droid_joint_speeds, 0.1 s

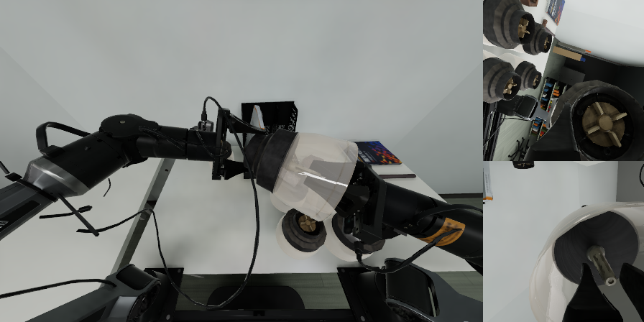R joints 57 33 -30 -88 -2 -86, 143 -80 348, 54 84 1, -84 53 11, 35. L joints -20 68 -61 -75 62 -19, 212 22 347, 14 -95 -26, 31 -21 93, 74. Camera 1 40 539, 68 3 -73, 0 -100 -3

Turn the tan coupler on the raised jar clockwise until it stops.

[0.00, 0.00, 0.00, 0.01, 0.00, -0.01, 0.64, 0.30, -0.23, 0.17, 0.01, 0.08, -0.05, 0.42]
